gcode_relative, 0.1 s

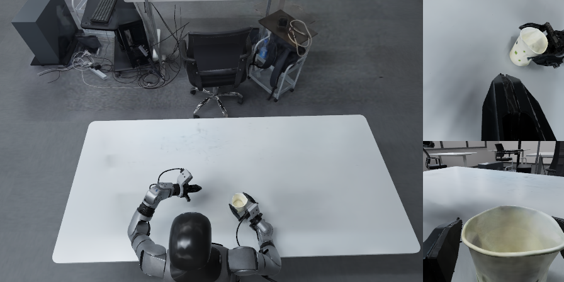R 282 -164 63, 77 63 2, 63 -77 -1, 79. L 313 8 134, 24 -84 -49, -82 -44 36, 0. Camera -105 -48 1196, 53 0 -85, -1 -100 -1

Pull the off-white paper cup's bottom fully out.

T1 G91 G1 X-6.2 Y-6.4 Z3.1 A0.0 B-0.1 C-0.2 S79.8
